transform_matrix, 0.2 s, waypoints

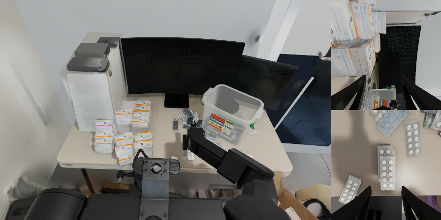R 510 -142 82, 25 0 -97, -3 -100 0, 47. L 403 99 160, 98 19 -4, 4 -2 100, 56. Camera -124 -22 945, 73 2 -69, 4 -100 1
right matrix: 0.968 -0.029 0.249 0.510 -0.029 -1.000 -0.004 -0.142 0.249 -0.004 -0.969 0.082; gripper: 0.047
left matrix: -0.190 0.043 0.981 0.403 0.981 -0.016 0.191 0.099 0.024 0.999 -0.040 0.160; gripper: 0.056

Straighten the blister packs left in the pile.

right matrix: 0.929 -0.005 0.371 0.486 -0.003 -1.000 -0.006 -0.171 0.371 0.004 -0.929 0.112; gripper: 0.048
left matrix: -0.191 0.043 0.981 0.403 0.981 -0.017 0.192 0.099 0.025 0.999 -0.039 0.160; gripper: 0.057
